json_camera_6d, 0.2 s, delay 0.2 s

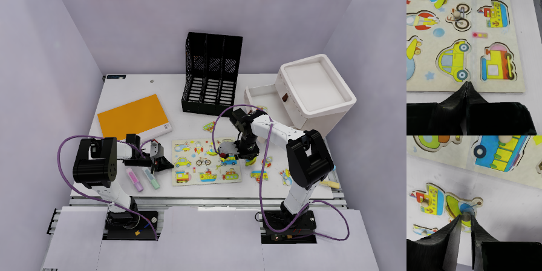R 198 95 986, -7 63 77, -26 -76 60, 12. L -138 132 1007, 96 9 26, 9 80 -59, 0. Camera 957, -2 -50 -86
{"right": {"position": [0.198, 0.095, 0.986], "rotation": [-0.965, 0.158, -0.211, -0.255, -0.759, 0.599], "gripper": 0.012}, "left": {"position": [-0.138, 0.132, 1.007], "rotation": [0.262, -0.595, -0.760, 0.090, 0.799, -0.594], "gripper": 0.000}}

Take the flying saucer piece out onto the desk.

{"right": {"position": [0.193, 0.109, 1.007], "rotation": [-0.956, 0.163, -0.246, -0.283, -0.742, 0.608], "gripper": 0.000}, "left": {"position": [-0.142, 0.141, 1.013], "rotation": [0.311, -0.607, -0.731, 0.098, 0.786, -0.611], "gripper": 0.000}}
